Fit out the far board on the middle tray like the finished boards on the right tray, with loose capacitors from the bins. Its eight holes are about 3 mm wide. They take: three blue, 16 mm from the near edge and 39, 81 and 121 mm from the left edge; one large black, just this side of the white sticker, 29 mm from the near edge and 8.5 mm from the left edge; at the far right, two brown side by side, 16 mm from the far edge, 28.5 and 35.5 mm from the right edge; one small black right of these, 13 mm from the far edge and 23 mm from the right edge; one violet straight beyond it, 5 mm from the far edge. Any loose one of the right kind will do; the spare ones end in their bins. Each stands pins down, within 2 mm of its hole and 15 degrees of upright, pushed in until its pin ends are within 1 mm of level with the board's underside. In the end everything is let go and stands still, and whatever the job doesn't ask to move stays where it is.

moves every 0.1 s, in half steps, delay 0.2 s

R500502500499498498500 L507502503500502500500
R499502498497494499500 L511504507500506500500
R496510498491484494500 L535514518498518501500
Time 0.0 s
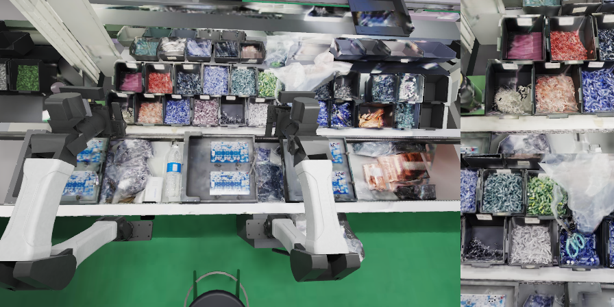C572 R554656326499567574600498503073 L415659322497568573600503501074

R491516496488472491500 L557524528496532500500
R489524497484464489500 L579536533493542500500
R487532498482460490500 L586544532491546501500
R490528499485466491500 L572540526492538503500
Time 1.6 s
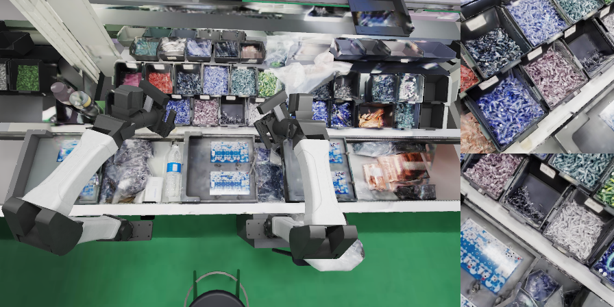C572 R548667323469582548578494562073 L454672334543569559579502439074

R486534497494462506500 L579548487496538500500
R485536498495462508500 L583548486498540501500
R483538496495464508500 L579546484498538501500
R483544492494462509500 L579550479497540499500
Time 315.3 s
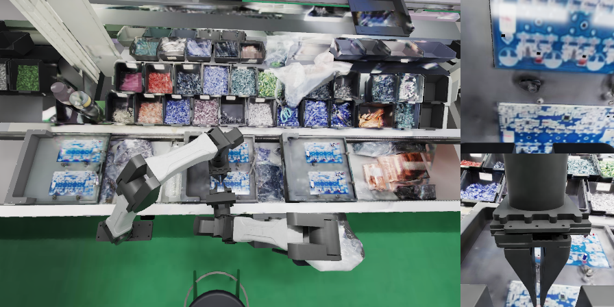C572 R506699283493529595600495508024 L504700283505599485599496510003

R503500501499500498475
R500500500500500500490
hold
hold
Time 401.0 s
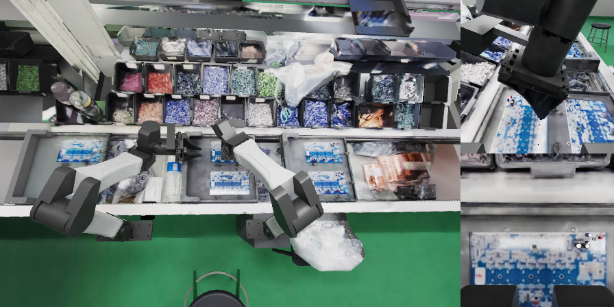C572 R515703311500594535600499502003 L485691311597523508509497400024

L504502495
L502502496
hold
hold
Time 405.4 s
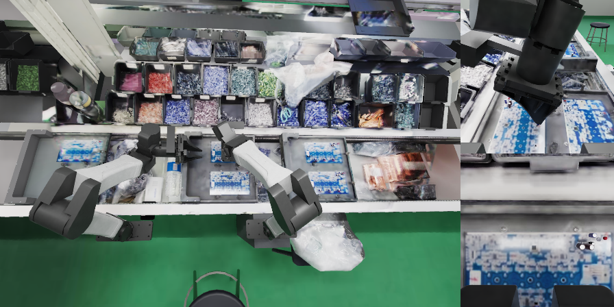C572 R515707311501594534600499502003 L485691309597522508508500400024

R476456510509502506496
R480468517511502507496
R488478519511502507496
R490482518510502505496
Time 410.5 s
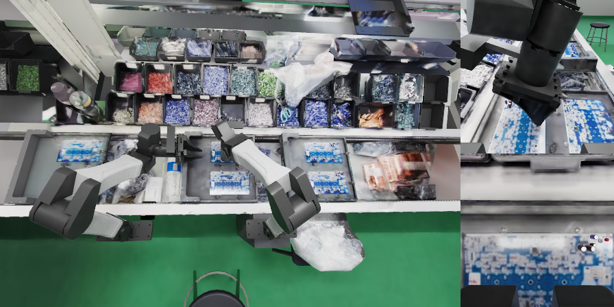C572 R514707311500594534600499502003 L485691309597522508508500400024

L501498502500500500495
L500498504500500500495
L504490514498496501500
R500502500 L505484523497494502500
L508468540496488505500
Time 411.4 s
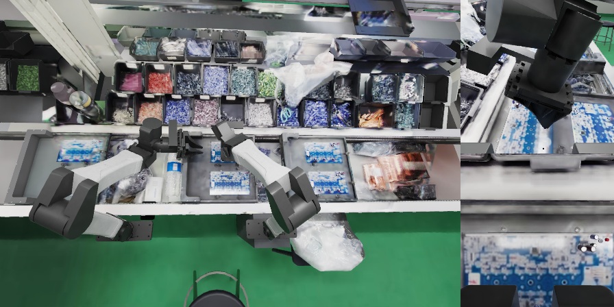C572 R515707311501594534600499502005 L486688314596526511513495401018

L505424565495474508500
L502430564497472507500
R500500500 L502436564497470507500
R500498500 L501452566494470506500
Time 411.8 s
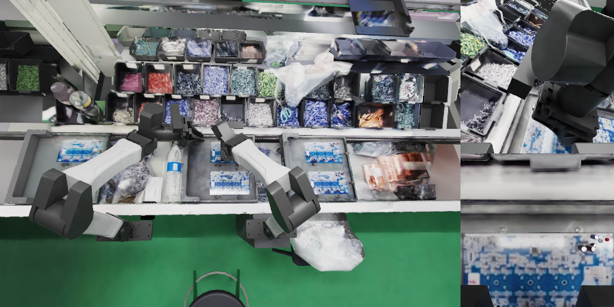C572 R515707311501594534600499502024 L487680323593531520524491403018

R500494500 L500468568493468507500
R498486501 L498486569491468508500
R498478501 L497498568487468510500
R496464498 L495500569486466508500
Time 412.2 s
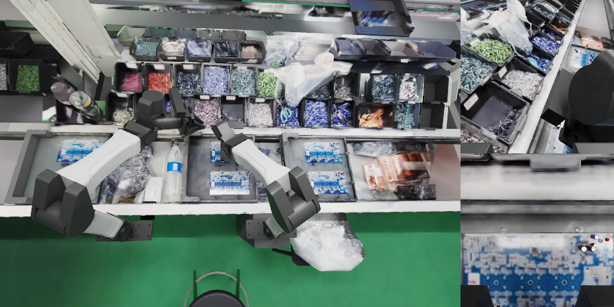C572 R515707311501594533600499502024 L487672332588535532537491408018

R492448498 L497494570490466506500
R488428496508500505500 L495492569491466508500
R483410496512500509500 L494494567491466508500
R478414502516500511500 L492494566491466508500
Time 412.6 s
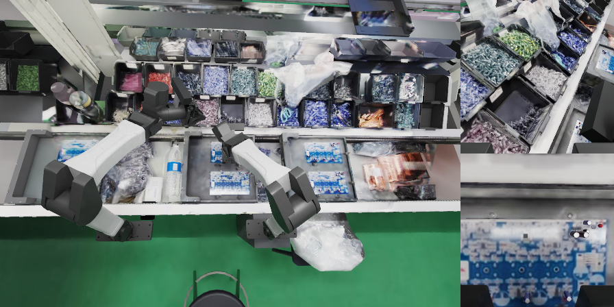C572 R517707307505596527600495502024 L487673342581542542551487415018

R476430508516500511500 L491496565491466505500
R482450509512502509500 L490496563491464505500
R485462509510502505500 L489498561491464505500
R484464512510502505500 L487498560493464507500
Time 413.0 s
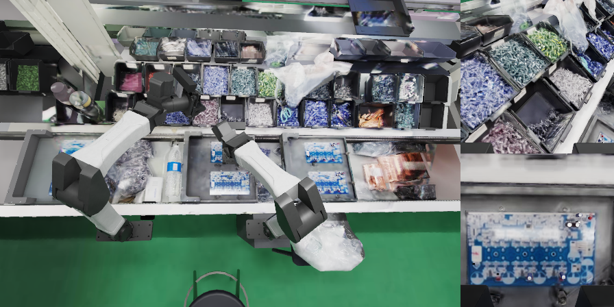C572 R517700305503596529600496502024 L486673351572547551564486424018

R484464512511502507500 L487496560493466507500
R485464514511502507500 L485496559494466506500
R485464514510500505500 L484494557496464505500
R489468512510500505500 L483496555496464505500
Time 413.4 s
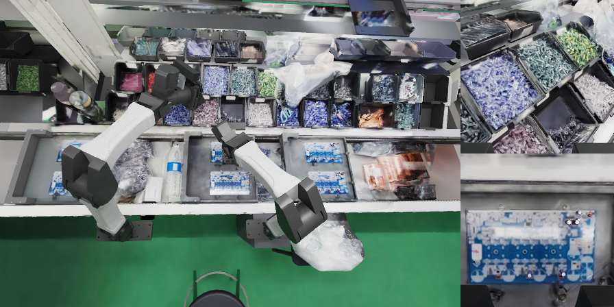C572 R516699305503596529600496502024 L485673359561553560575486436018

R494480509507500503500 L483496553494464506500
R500492504 L482498551496464505500
L479498550496464505500
L477498547496464505500
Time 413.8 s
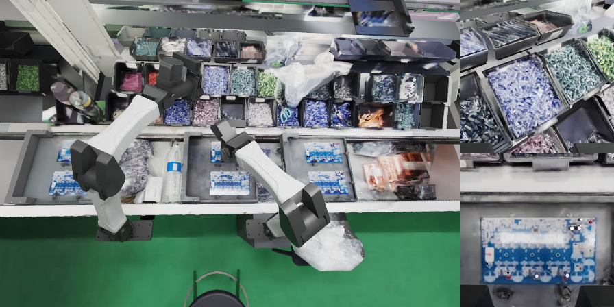C572 R515695306500594533600499502024 L483673367548556567585488449018

L477498547499464506500
L478498544500464504500
L477500543500464504500
L475504539500464504500
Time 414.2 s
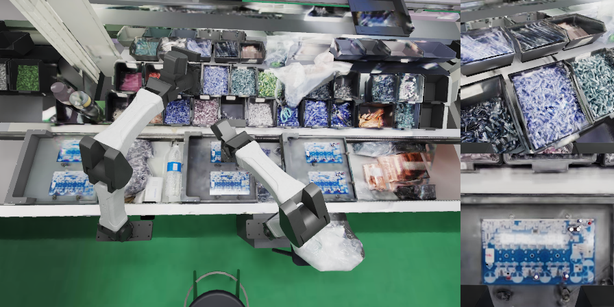C572 R515695306500594533600499502024 L480672374535559573593490464018

L474508537500464504500
L473520536500462504500
L474530535500464504500
L475550532501464506500
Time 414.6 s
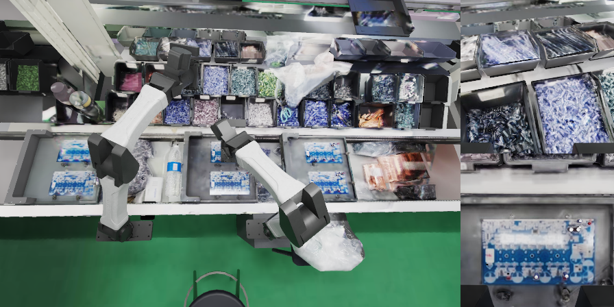C572 R515695306500594533600499502024 L477673379521560578598493479018

L475558527501466506500
L480548522500474504500
L482546513499478503500
L484542512499480503500
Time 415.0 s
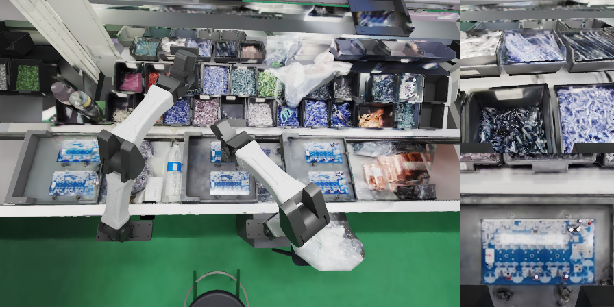C572 R515695306500594533600499502024 L474679384506559580600497495018

L486540511501482502500
L487546506498484504500
L489544502497488502500
L490546499495490503500
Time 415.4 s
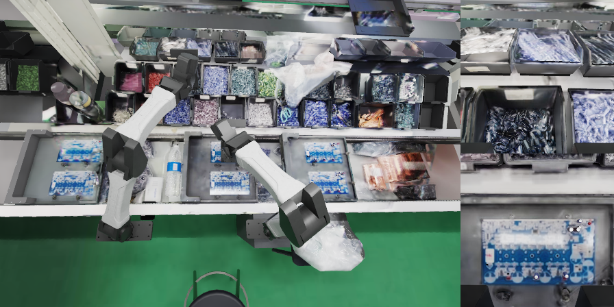C572 R515695306501594533600499502024 L472683386499557582600498503018

L490548499495490503500
L489552497493490504500
L490556495493490504500
L491554494493492504500
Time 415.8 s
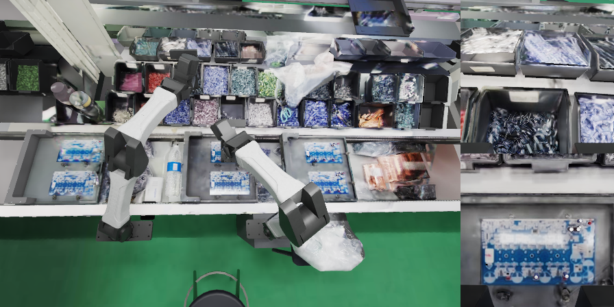C572 R515695306501594533600499502024 L471684387495556583600498507018

L491550494493492504500
L494544494493494504500
L494538494495496503500
L496536493494498501500
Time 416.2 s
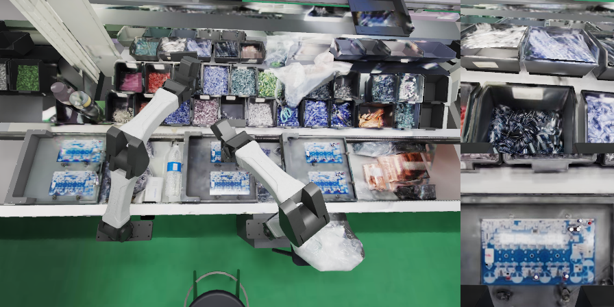C572 R515695306501594533600499502024 L471686388492556582599499510018

L496534493492498503500
L495532491492498503500
L496528493494498501500
L497522495
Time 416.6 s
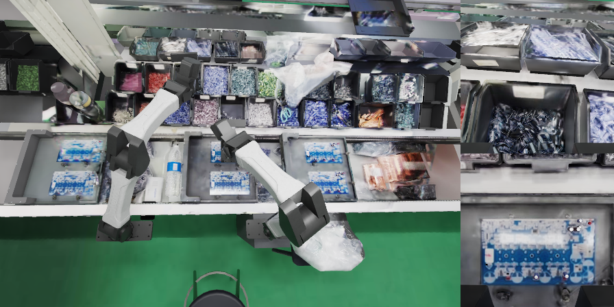C572 R515695306501594533600499502024 L471688388492556582599499511018

L498514497
L499506498
hold
hold
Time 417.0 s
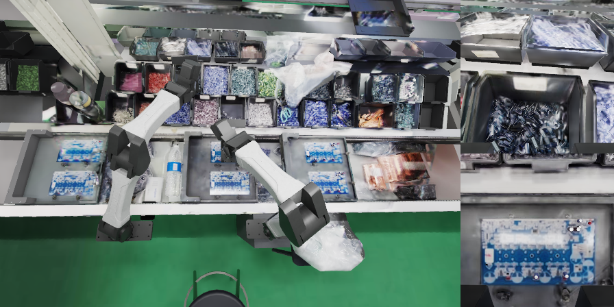C572 R515695306501594533600499502024 L470691387491558581599500512018

hold
L499500503
L499502506
L497504514
L494504520
L492496526
L498478527506500499500
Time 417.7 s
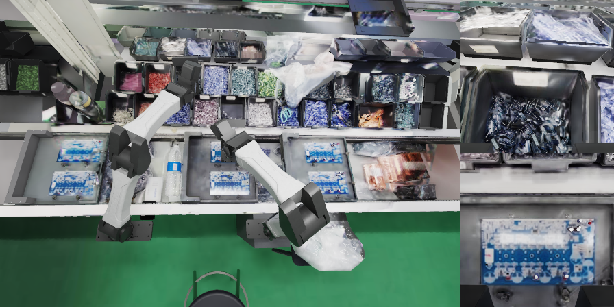C572 R515695306501594533600499502024 L470694386490560580599501512018

L498472527508502497500
L496472531508500497500
L492474533508500497500
L493474535508500497500
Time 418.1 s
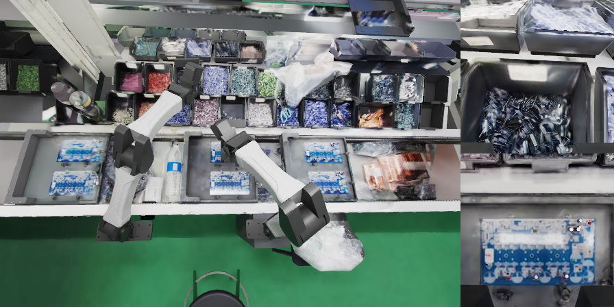C572 R515695306501594533600499502024 L470697387489561578599502512018

L491476531508502497500
L490478530507502496500
L491480527507502496500
L490480525507502496500
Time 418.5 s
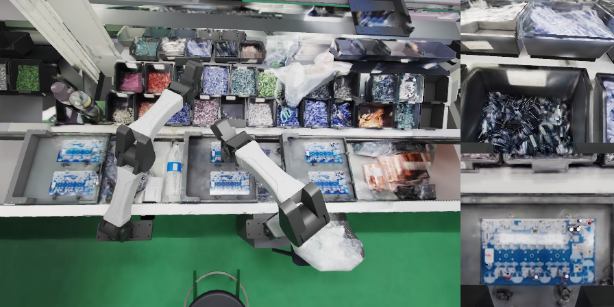C572 R515695306501594533600499502024 L471696389489561579599503512018

L491480524507502496500
L490480522507502496500
L490480522507502496500
L491482520505502497500
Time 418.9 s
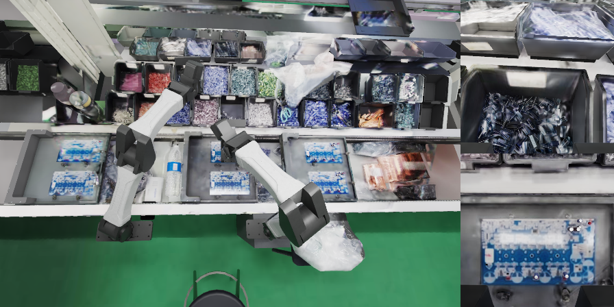C572 R515695306501594533600499502024 L471696389489561579599502512018

L492486517
L496490505
L508492497
L511492495
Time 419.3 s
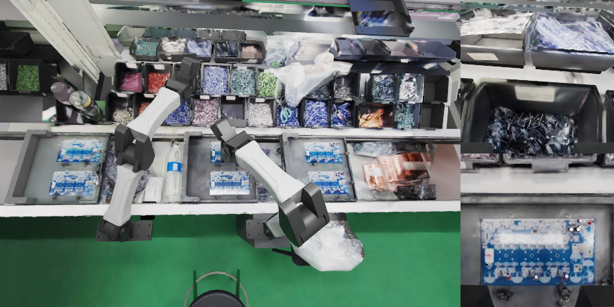C572 R515695306501594533600499502024 L468695393490559580599500512018

L511492495
L508492497
L503494498
L502496496
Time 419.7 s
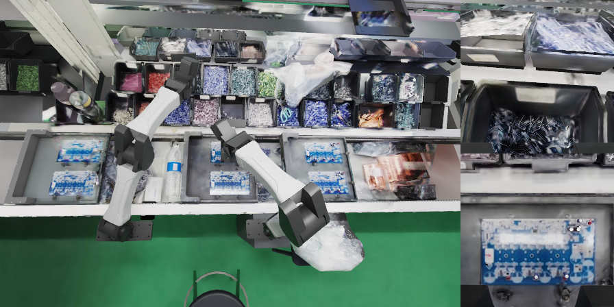C572 R515695306501594533600499502024 L468695393490559580599500512018

L502498496
L502498496
L503498498
L503498498
L503496498
L503496498
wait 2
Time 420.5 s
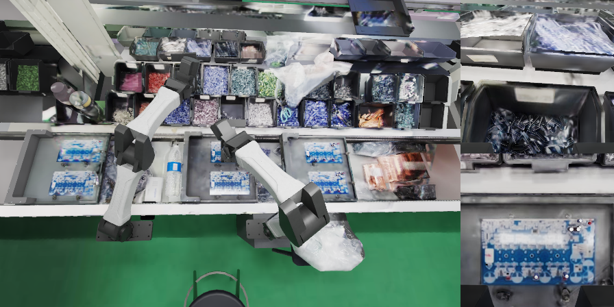C572 R515695306501594533600499502024 L468695393490559580599501512018

L498496501
hold
L498496501
L498496501502498499500
L503498501503496493500
L506498499504494491500
L506504499503494489500
L506512494499494491500
L505514492499494494500
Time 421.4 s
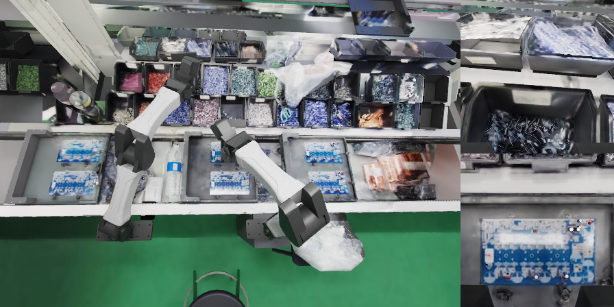C572 R515695306501594533600499502024 L469694393491558581599498512018

L505516492499496494500
L503518493
L499520491
L497516492
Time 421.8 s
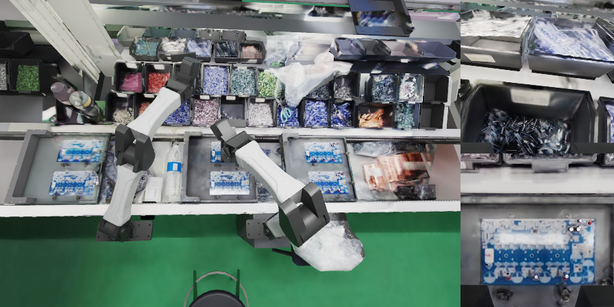C572 R515695306501594533600499502024 L470695393491558581599495514018

L499514491
L499510494
L499508494
L499508494
